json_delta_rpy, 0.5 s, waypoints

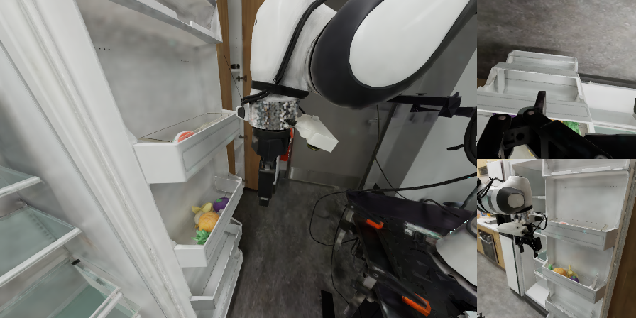R 471 75 278, 3 -1 -100, -17 99 -2, 88. Camera 412 369 521, 35 -82 -45, -92 -38 -3

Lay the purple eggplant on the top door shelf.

{"arm": {"position": {"x": 142.0, "y": -93.4, "z": -121.0}, "rotation": {"roll": 4.1, "pitch": -24.4, "yaw": -3.8}}}
